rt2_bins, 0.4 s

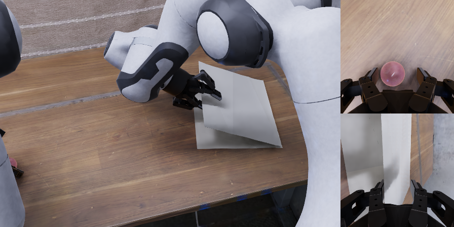R 552 -228 97, -19 -78 -60, -17 -57 80, 43. L 530 335 23, 26 -37 -89, -80 -60 2, 68. Camera -217 112 855, 69 -20 -70, -28 -96 0

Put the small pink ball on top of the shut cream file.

0 136 153 116 128 127 128 127 128 128 129 128 129 129 184
